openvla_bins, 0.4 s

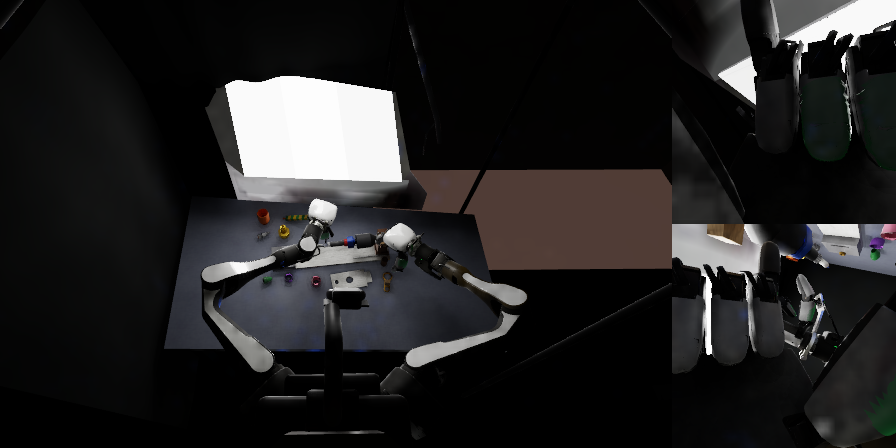R 183 108 1330, -57 53 63, 47 84 -29, 91, tips 25 133 70, 28 15 79, 19 75 5, 35 73 -7, 50 72 -24. L -37 3 1361, 51 25 82, 11 -97 23, 46, tips 38 -114 67, 38 -43 70, 19 -76 8, 34 -74 -5, 46 -74 -24. Camera 1294, 1 -54 -84

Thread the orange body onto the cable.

128 128 128 128 128 128 254 128 128 128 128 128 128 128 128 128 128 128 128 128 128 128 91 110 136 128 96 153 152 128 127 128 128 130 128 128 128 128 128 128 128 128 128 128
